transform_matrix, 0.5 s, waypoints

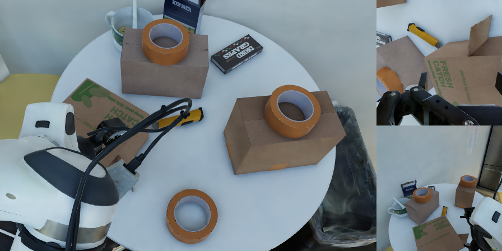R 476 236 186, 52 -37 -77, -43 67 -61, 87. Camera 152 183 824, 50 -14 -85, -7 -99 12
matrix: -0.736 -0.434 0.519 0.476 -0.650 0.667 -0.365 0.236 -0.188 -0.606 -0.773 0.186; gripper: 0.087

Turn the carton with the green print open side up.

matrix: -0.637 -0.471 0.610 0.486 -0.767 0.469 -0.438 0.293 -0.080 -0.747 -0.661 0.161; gripper: 0.088
